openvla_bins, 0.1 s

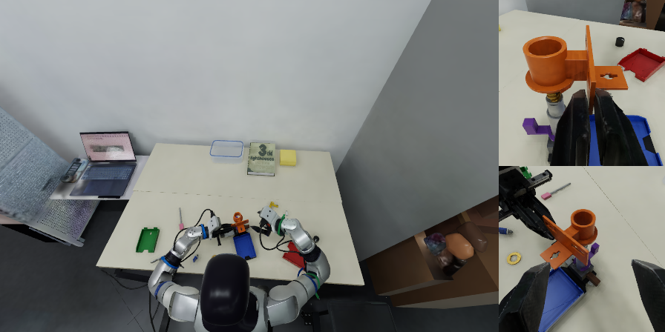R 28 222 847, -76 0 65, 45 -71 53, 60. L -70 264 894, 93 -9 37, 31 74 -60, 3. Camera 1021, -2 -62 -79

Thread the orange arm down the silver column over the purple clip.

128 128 128 128 128 128 188 128 128 129 128 128 129 0
